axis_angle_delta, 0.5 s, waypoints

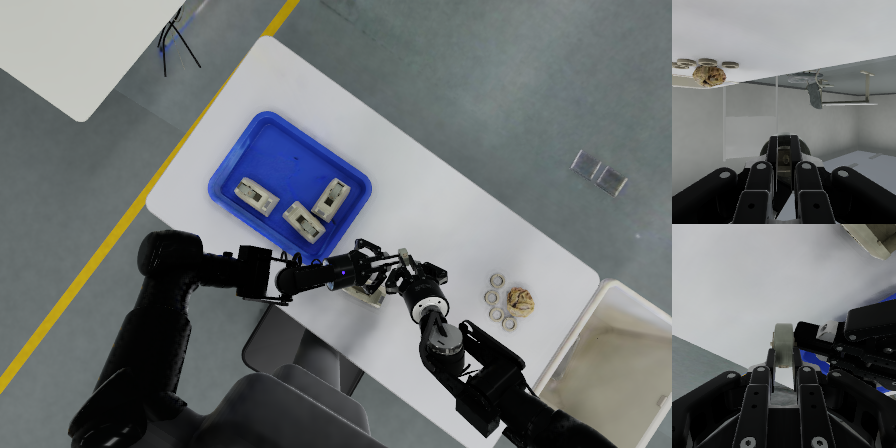R 348 -17 175, 35 36 -86, -71 71 0, 18. L 337 4 139, 67 -67 -33, 70 71 0, 12. Camera 306 148 1003, 3 2 -100, 56 -83 0

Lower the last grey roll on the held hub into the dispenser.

right position: -0.1 0.1 0.1; rotation: 0.64 0.51 0.58 0.4; gripper: 0.0
left position: -1.2 1.4 0.0; rotation: 0.31 -0.69 0.65 0.1; gripper: 1.1
